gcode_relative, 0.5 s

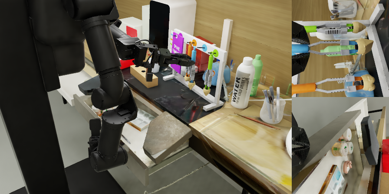R 53 -89 -117, 50 78 -38, 84 -54 0, 0. L 482 -236 210, 86 -47 -19, 49 87 5, 18. Camera -380 -1075 737, 49 70 -52, 81 -58 -1

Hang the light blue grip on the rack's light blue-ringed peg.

T1 G91 G1 X0.0 Y0.0 Z0.0 A0.0 B0.0 C0.0 S0.2
T2 G91 G1 X15.1 Y0.3 Z-2.5 A-2.5 B1.5 C0.2 S0.0
